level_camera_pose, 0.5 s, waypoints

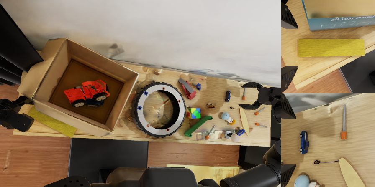R 858 929 68, -24 97 7, -24 1 -97, 97. L -226 922 -17, 20 98 0, -50 10 -86, 82. Camera 1019, 28 96 7, 96 -28 0
R714732267476597507476501403097 L443730246520598500450510414082

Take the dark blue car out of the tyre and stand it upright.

R710750267476597505477500403097
